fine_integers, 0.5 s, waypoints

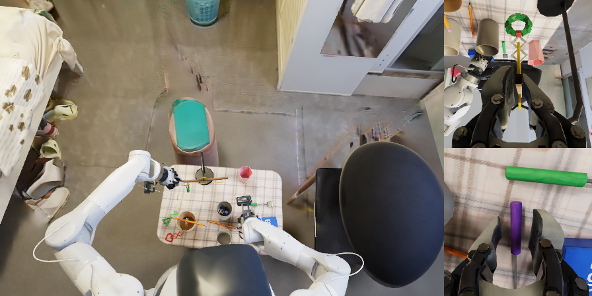R 381 -114 18, 46 9 -88, 21 -98 1, 34. L 455 198 246, 8 -50 -87, 99 15 0, 8. Camera 77 6 1433, 42 2 -91, 7 -100 2
38061,-11428,1765,-29894,-3223,-7533,3353,45458,19806,24602,17586,20538,-4728,757

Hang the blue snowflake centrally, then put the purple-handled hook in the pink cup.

38174,-11404,2142,-30513,-3288,-5082,3432,45459,19818,24605,17586,20540,-4727,0
